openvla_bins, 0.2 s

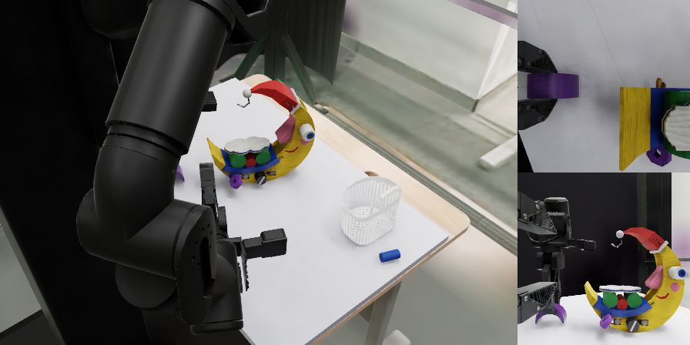R -100 15 1048, -13 -68 72, -1 73 68, 67. L -216 -10 1267, -1 73 68, 26 66 -70, 34. Camera 898, 0 -73 -68

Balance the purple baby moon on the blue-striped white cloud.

128 128 128 128 128 128 159 133 118 114 125 138 120 0
